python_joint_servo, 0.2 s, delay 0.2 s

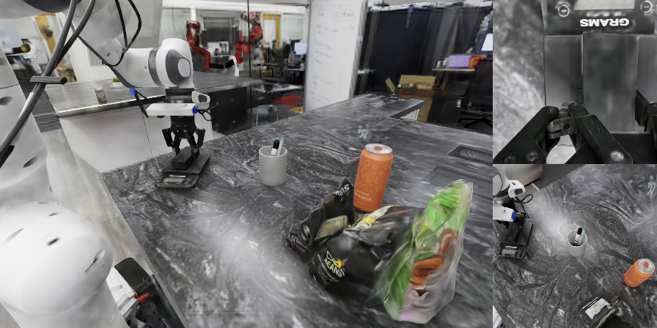R joints 9 1 22 -123 0 114 0, 421 259 48, -14 -9 -99, -51 86 -1, 49. Camera 11 -383 385, 66 60 -45, 66 -75 -4
arm.servo_j([0.164, 0.012, 0.388, -2.140, -0.008, 1.987, -0.007])
arm.gripper.move(0.049)

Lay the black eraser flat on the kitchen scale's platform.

arm.servo_j([0.163, 0.027, 0.392, -2.125, -0.008, 1.980, -0.005])
arm.gripper.move(0.009)
